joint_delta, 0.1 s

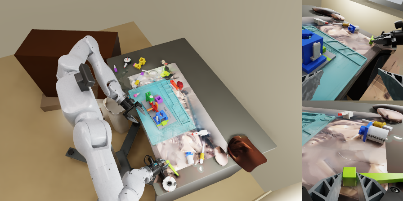R joints 58 1 -132 -116 61 -35 -30, 296 -321 20, 86 13 -50, 15 -99 1, 18. L joints 27 -29 32 -123 -64 -15 9, 269 -19 80, 38 -84 -39, -83 -49 26, 82. Camera 68 -577 1118, 26 51 -82, 89 -45 0

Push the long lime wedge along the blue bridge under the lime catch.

R501498501500503501501484 L500500500500500500500501
